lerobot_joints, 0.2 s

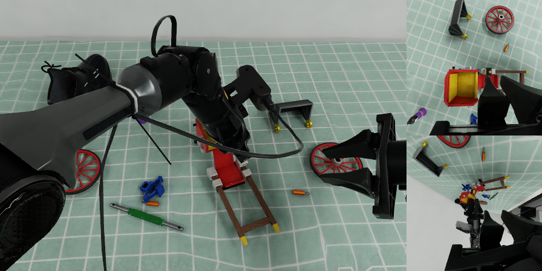R joints -4 71 -45 64 60 65, 274 -142 185, 35 72 -59, -94 27 -22, 33. L joints -35 115 -96 -16 55 39, 369 -16 114, 14 -38 -91, -92 -39 2, 23. Camera 12 52 577, 63 -1 -77, -1 -100 1
{"right_j1.pos": -3.9, "right_j2.pos": 71.2, "right_j3.pos": -45.0, "right_j4.pos": 64.4, "right_j5.pos": 59.6, "right_j6.pos": 65.2, "right_grip.pos": 33, "left_j1.pos": -35.5, "left_j2.pos": 114.6, "left_j3.pos": -96.4, "left_j4.pos": -15.7, "left_j5.pos": 54.9, "left_j6.pos": 39.0, "left_grip.pos": 23}

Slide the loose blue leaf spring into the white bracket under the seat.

{"right_j1.pos": -1.1, "right_j2.pos": 73.5, "right_j3.pos": -48.1, "right_j4.pos": 59.2, "right_j5.pos": 58.8, "right_j6.pos": 63.5, "right_grip.pos": 35, "left_j1.pos": -33.8, "left_j2.pos": 109.0, "left_j3.pos": -91.4, "left_j4.pos": -14.5, "left_j5.pos": 56.5, "left_j6.pos": 28.5, "left_grip.pos": 23}
